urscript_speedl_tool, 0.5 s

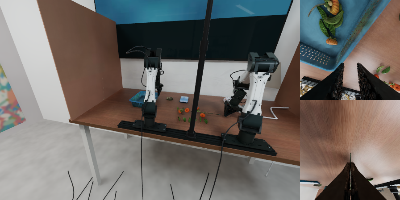R 553 438 778, -31 95 5, -16 0 -99, 1. L 53 354 973, 1 100 -4, 98 0 22, 32. Camera 459, 0 38 92, 100 0 0

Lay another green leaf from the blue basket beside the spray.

speedl(in_tool([0.000, 0.000, 0.000, 0.00, 0.00, 0.00]), a=5) # right
rq_move(254) # right
speedl(in_tool([0.092, -0.121, 0.084, 0.00, 0.00, -0.26]), a=5) # left
rq_move(163) # left
